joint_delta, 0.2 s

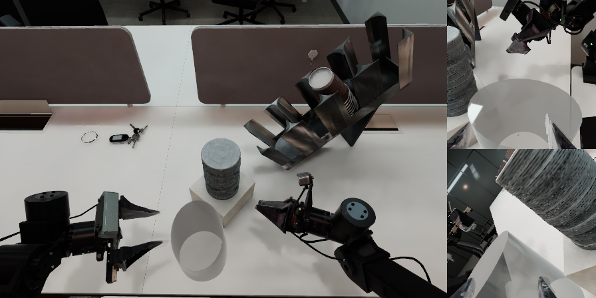R joints 18 60 17 42 -52 49, 226 -84 199, 32 95 -3, 58 -22 -78, 47. L joints 1 38 40 -45 70 45, 157 143 246, 25 -94 -23, -97 -25 -1, 60. Camera -16 -3 733, 61 2 -80, 1 -100 -1

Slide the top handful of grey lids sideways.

R480541549524517699495 L472703683400482619492
